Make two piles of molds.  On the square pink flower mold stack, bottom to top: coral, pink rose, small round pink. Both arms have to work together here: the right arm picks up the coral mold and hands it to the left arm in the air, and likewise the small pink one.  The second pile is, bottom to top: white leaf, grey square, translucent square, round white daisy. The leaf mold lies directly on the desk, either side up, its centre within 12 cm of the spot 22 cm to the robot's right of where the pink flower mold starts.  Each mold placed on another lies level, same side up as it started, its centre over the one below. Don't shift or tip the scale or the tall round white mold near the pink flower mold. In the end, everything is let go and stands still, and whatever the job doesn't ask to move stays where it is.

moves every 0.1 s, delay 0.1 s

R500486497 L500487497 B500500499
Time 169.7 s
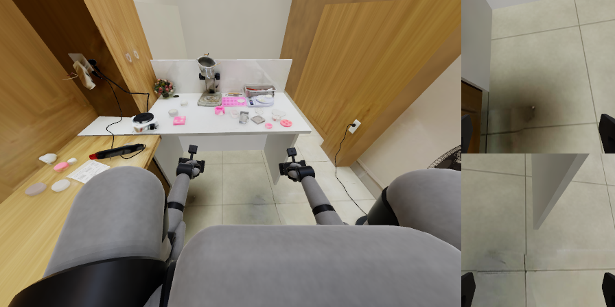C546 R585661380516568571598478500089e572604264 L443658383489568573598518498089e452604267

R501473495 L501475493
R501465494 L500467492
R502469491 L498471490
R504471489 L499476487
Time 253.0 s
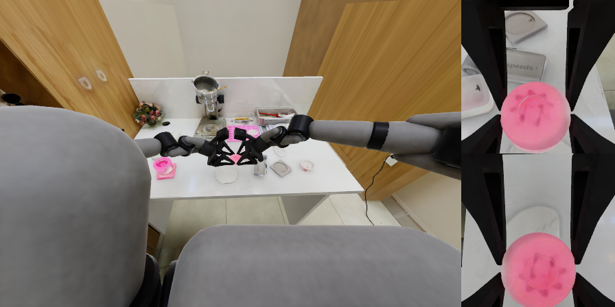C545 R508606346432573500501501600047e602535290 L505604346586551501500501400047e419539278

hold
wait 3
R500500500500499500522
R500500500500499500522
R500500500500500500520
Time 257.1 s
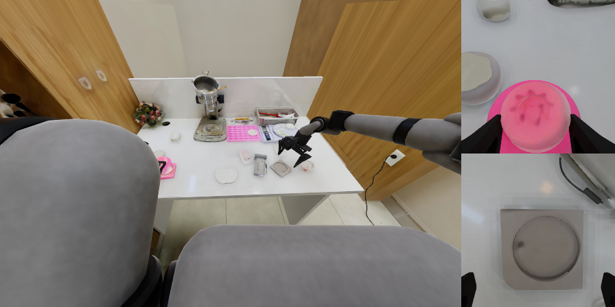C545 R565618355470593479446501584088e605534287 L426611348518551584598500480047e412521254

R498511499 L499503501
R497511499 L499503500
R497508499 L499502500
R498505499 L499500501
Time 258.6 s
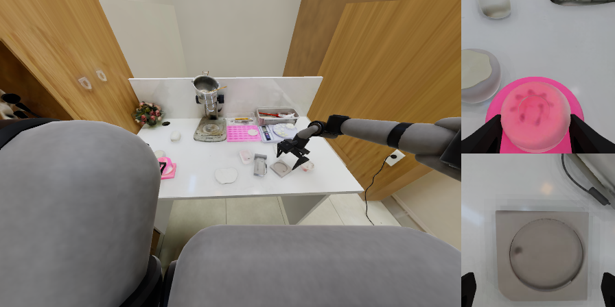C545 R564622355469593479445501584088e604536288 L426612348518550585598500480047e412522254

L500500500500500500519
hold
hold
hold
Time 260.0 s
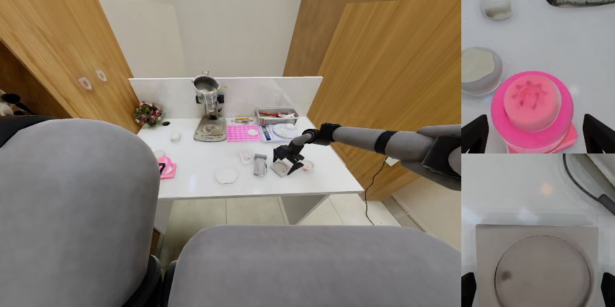C545 R561631354469593479445500584088e603541290 L426606342518551584598500480066e413516249

L496487494
L498490494
L498491494
L497490493
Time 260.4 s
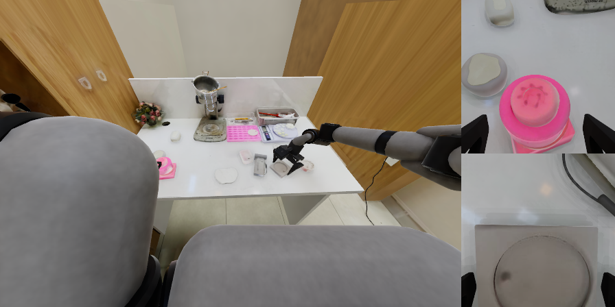C545 R561631354469593479445500584088e603541290 L425602340518550585598500479066e414512246

L497491494
L498492494
L498492495
L498492495
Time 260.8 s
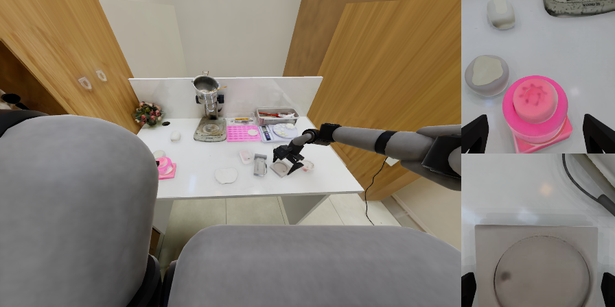C545 R561631354469593479445500584088e603541290 L425599339518550585598501479066e415509244

L498493496
L499497497
L499499497
L499500497
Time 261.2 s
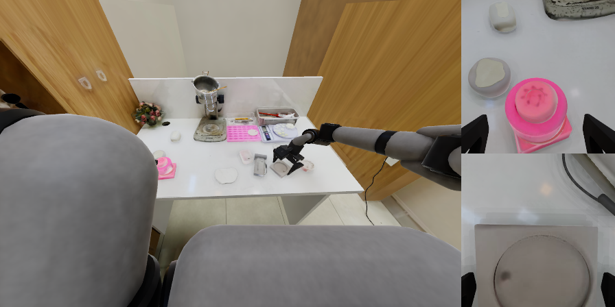C545 R561631354469593479445500584088e603541290 L425597338518549585598501479066e416508242

L499500498
L499500498
L499500498
L499499498
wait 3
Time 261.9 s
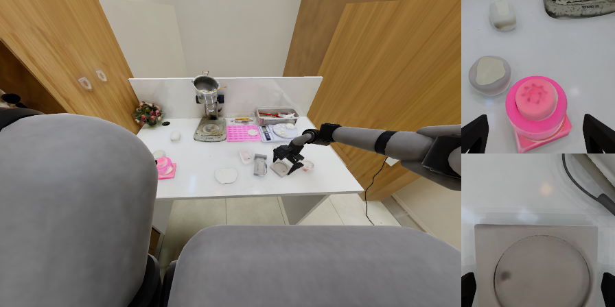C545 R561631354469593479445500584088e603541290 L424597337517550585598500480066e416508242

hold
R500499500500500500460
R500499500500500500460
R499500500500500500460
R499499500500499500460
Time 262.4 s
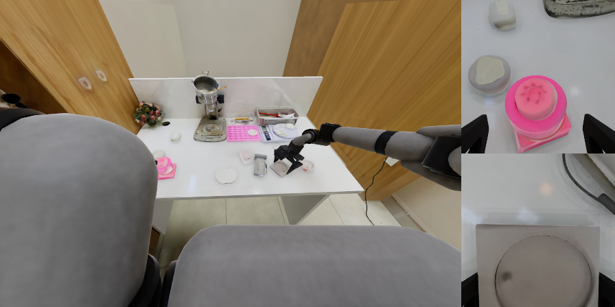C545 R561631354469593479445500584077e603541290 L424597337518550585598500480066e416508242

R499499500500499500460
R500490500
R501481500
R499469501
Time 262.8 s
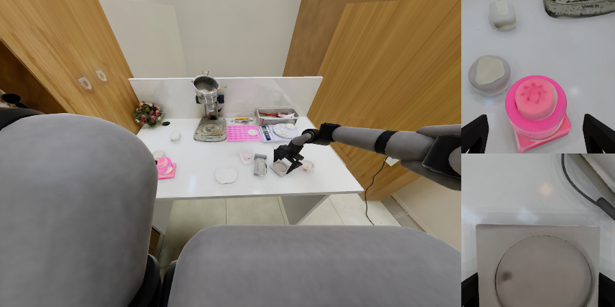C545 R559628354468592479444500583077e603539289 L424597337517550585598500480066e416508242

R504463502
R493469499500502499490
R481478496500503499490
R470490492499503499490
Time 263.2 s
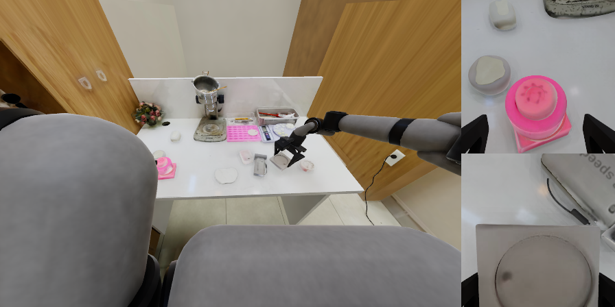C545 R556617353469593480447501585077e604533288 L424597337517550585598500480066e416508242

R466496494500504500490
R465498496501505501490
R461498496501504501490
R460497496500503501490
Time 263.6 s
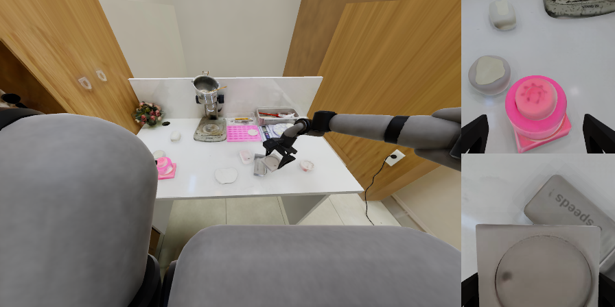C545 R544617351468593482453501588077e603532289 L424597337517550585598500480066e416508242

R461497496500503501490
R461498495501503501490
R461498494501503500490
R460498494500503500490
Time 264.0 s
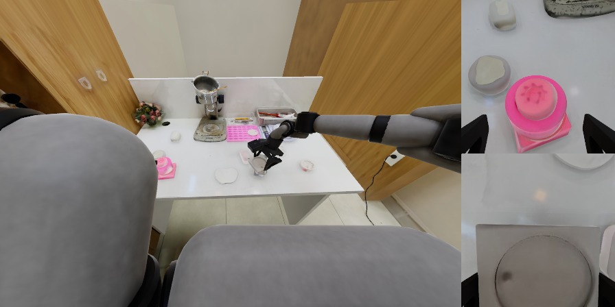C545 R530617349467593484459501591077e599533292 L424597337517550585598500480066e416508242

R460497495500503501490
R460498494501503501490
R461499493500503501490
R460498493500503501490
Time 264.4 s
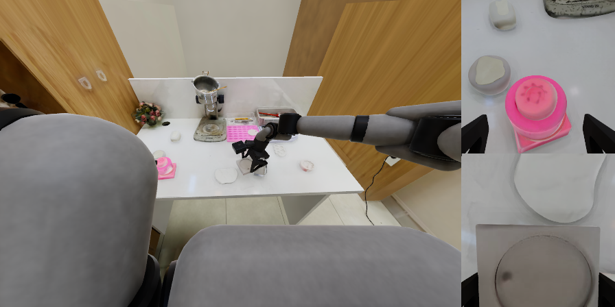C545 R516617347466593486464501593077e593535297 L424597337517550585598500480066e416508242

R460498494500504501490
R460499492500503501490
R461500492500503501490
R474501493
